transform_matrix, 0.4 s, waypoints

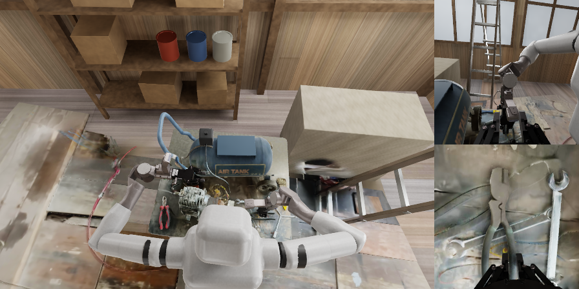R 263 -209 20, -2 27 -96, 100 3 -1, 11. L 324 92 375, -10 -99 2, -99 11 10, 28. Camera -89 12 1370, 51 2 -86, 2 -100 -1
right matrix: -0.024 1.000 -0.020 0.263 0.963 0.028 0.268 -0.209 0.269 -0.012 -0.963 0.020; gripper: 0.011
left matrix: 0.105 -0.989 -0.104 0.324 0.008 0.106 -0.994 0.092 0.994 0.104 0.019 0.375; gripper: 0.028

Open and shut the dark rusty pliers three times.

right matrix: -0.023 1.000 -0.019 0.262 0.963 0.027 0.267 -0.209 0.268 -0.012 -0.963 0.015; gripper: 0.000
left matrix: 0.104 -0.989 -0.103 0.324 0.006 0.104 -0.995 0.092 0.995 0.103 0.017 0.375
